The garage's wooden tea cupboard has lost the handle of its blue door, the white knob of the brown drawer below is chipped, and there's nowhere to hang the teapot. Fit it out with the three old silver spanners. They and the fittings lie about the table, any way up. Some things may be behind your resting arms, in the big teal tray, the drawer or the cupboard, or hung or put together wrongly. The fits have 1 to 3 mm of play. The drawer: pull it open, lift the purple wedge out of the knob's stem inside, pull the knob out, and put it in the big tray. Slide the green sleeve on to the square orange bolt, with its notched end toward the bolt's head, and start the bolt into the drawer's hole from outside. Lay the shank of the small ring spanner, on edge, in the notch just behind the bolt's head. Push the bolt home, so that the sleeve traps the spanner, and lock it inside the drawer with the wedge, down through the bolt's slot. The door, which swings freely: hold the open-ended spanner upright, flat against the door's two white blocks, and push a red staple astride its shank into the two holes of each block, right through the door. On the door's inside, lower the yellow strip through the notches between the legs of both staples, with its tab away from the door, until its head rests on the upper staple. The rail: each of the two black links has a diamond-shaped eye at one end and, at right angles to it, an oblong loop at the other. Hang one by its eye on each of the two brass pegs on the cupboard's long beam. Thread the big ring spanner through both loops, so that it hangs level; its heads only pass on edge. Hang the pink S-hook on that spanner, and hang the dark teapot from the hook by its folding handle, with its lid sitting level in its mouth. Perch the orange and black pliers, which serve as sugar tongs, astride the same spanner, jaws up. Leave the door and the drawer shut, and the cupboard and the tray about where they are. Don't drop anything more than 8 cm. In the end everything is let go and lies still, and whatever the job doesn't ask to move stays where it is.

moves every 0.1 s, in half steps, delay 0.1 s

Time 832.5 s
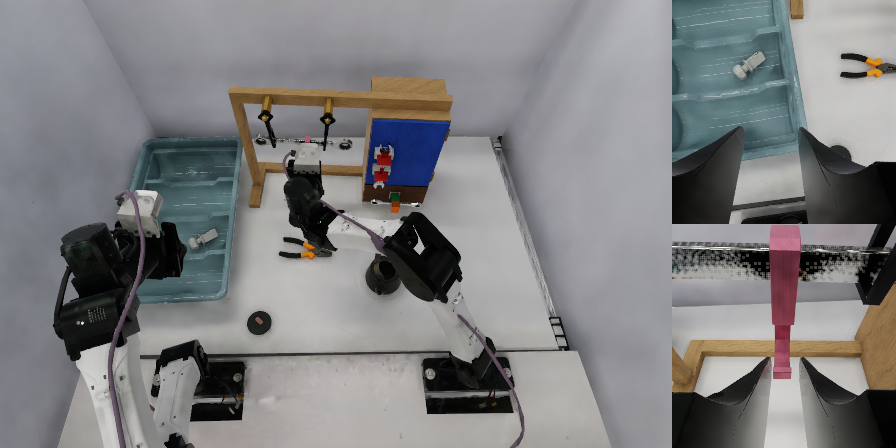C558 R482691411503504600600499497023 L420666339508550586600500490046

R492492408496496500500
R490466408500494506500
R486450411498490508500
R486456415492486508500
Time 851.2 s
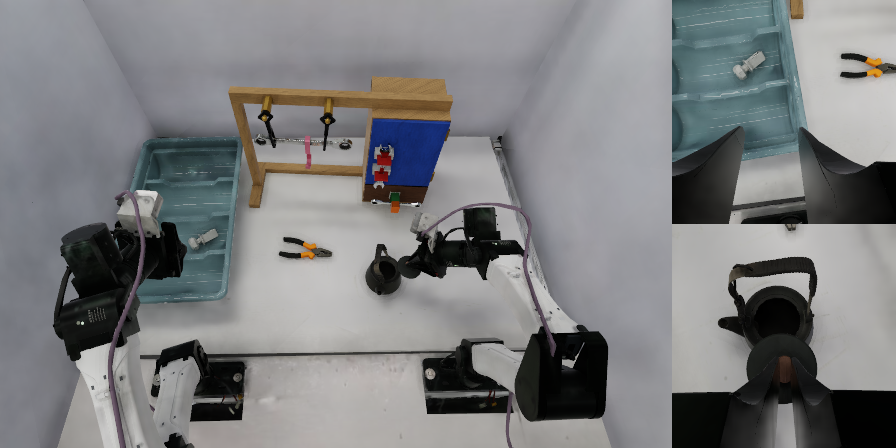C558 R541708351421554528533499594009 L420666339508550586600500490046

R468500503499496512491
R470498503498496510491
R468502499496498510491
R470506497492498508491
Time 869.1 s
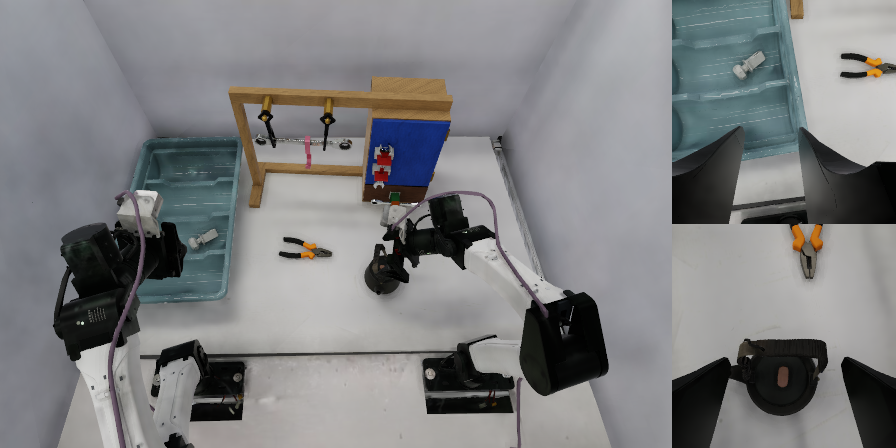C558 R525706354417553517519499598091 L420666339508550586600500490046

R506522498494506496500
R504512500
hold
R494504504
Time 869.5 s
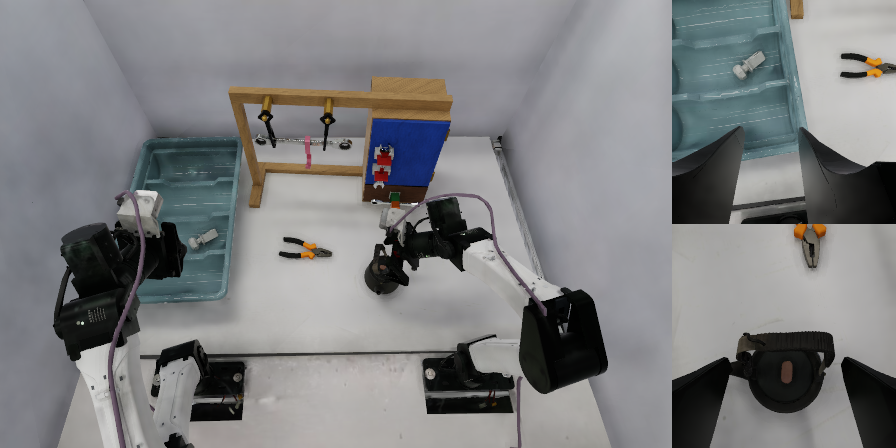C558 R526709353418555517521501598091 L420666339508550586600500490046

R490508504
R486512505
R484514505
R490510504
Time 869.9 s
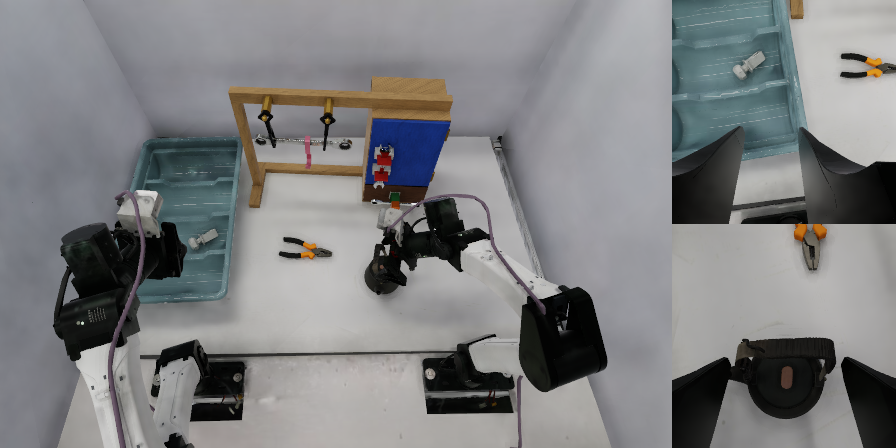C558 R525710354418555517521502598091 L420666339508550586600500490046

R494504506
R498502506
hold
hold
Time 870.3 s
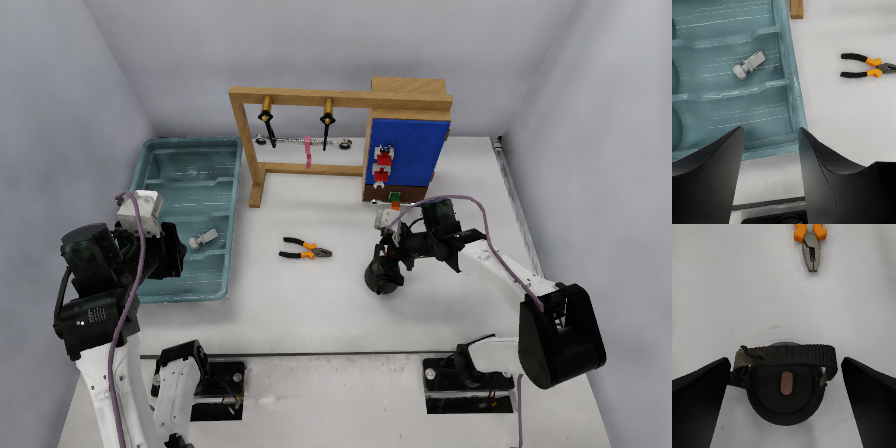C558 R524711354419555517522501598091 L420666339508550586600500490046

hold
hold
R500502500500500500460
R500502500500500500460
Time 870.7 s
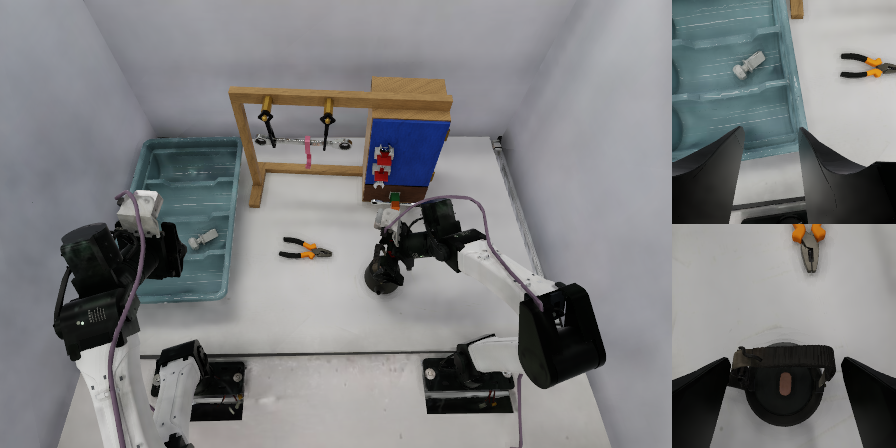C558 R524711354419555518522501598086 L420666339508550586600500490046

R500500500500500500460
R500500500500500500460
R500500500500500500460
R500500500500500500460
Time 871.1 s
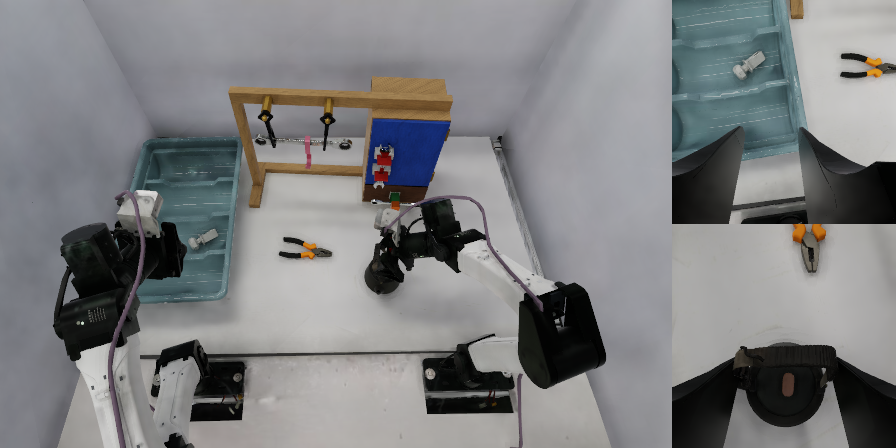C558 R524711354418555518522501598074 L420666339508550586600500490046

R506496498503500514490
R512492495507500530490
R518490491510500544490
R522486489510498550490
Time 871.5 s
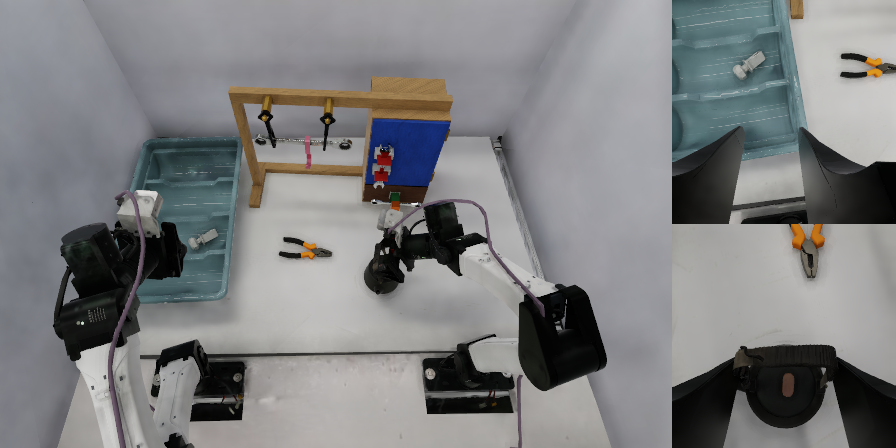C558 R524711354415548519522501598074 L420666339508550586600500490046

R520486489510496548490
R518484491508496546490
R512470491506496534490
R506456494503496524490
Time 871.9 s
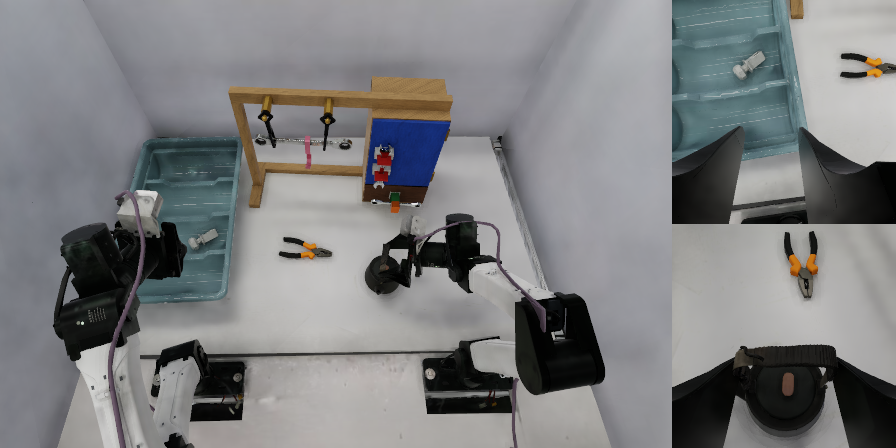C558 R527709353406527522523500597074 L420666339508550586600500490046

R500430494501496514490
R498406494502494510490
R486392503506502510490
R475384521512510509490
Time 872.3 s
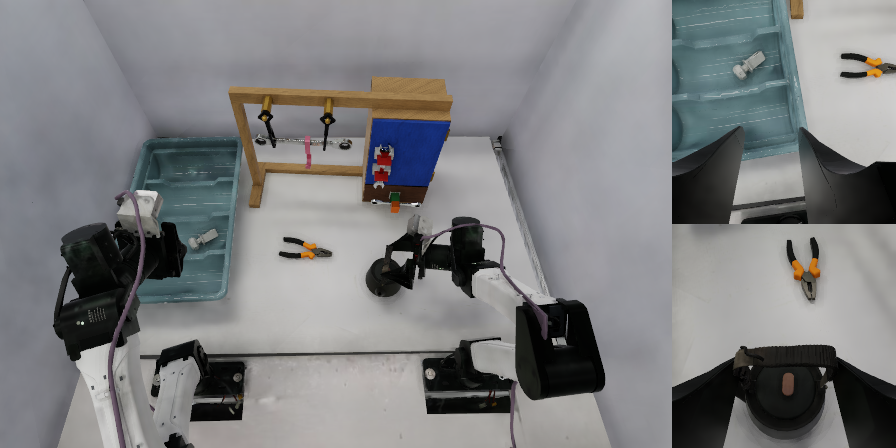C558 R528707352406524523525506597074 L420666339508550586600500490046

R458400540514526509490
R444416553514538507490
R439420571518548507490
R444420583520558509490
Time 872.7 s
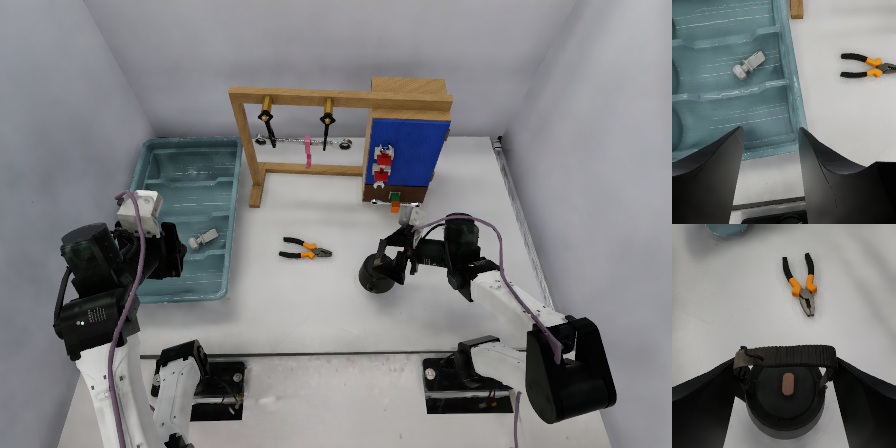C558 R522701353408526530533509594074 L420666339508550586600500490046

R448416592525564511490
R449410600525568513490
R449402604527570515490
R464388596531556519490
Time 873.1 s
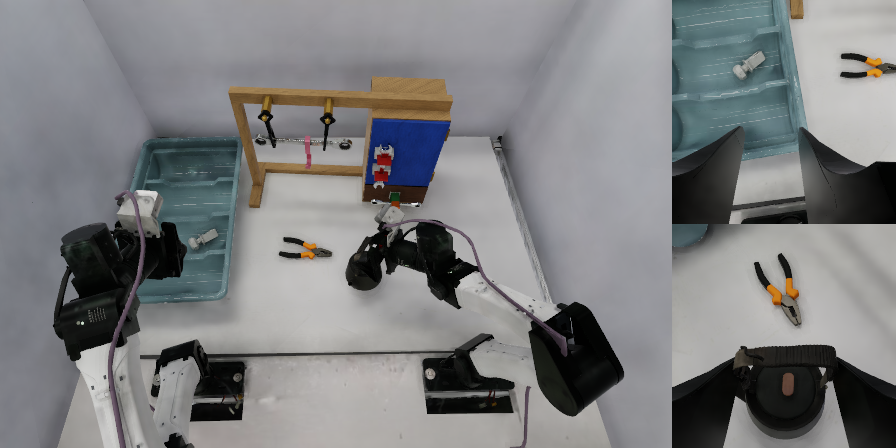C558 R513705357419534548553508584074 L420666339508550586600500490046

R480376583535542522490
R493374570537528526490
R473372573537534524490
R467374566535526524490
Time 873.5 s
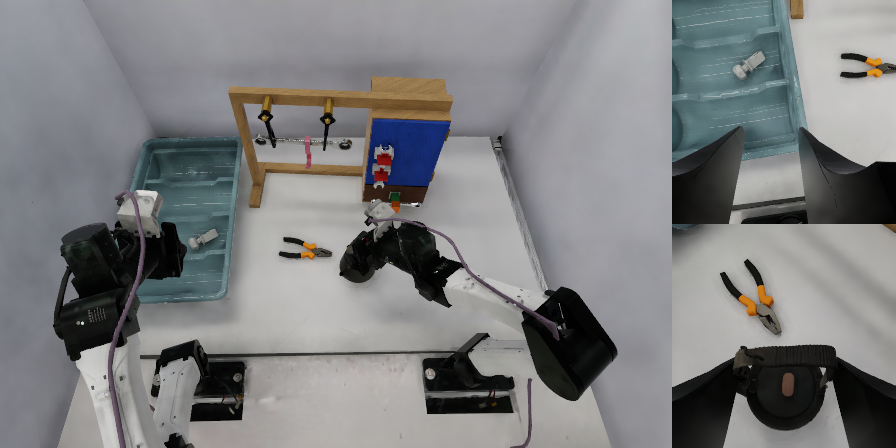C558 R511706362430537562568504574074 L420666339508550586600500490046

R447370573535536524490
R459368566535530526490
R469370562535526528490
R463368568535534528490
